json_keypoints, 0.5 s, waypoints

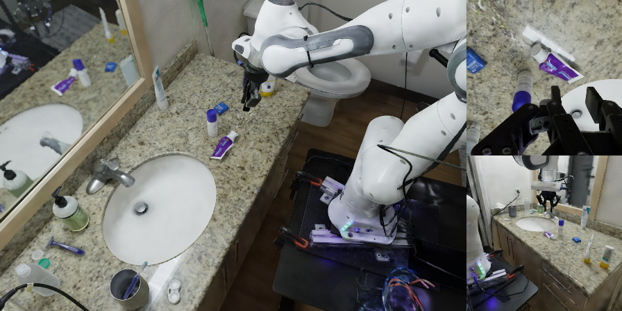R 418 -132 215, 19 13 -97, -44 90 3, 33. Camera 213 603 1000, 19 -55 -81, -95 -32 0
{"arm": {"points": [395.1, -147.5, 331.6, 429.5, -156.1, 213.9, 405.9, -108.2, 215.6]}}

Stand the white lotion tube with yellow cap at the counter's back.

{"arm": {"points": [358.4, -362.3, 332.1, 403.1, -372.4, 218.0, 381.7, -323.8, 217.8]}}
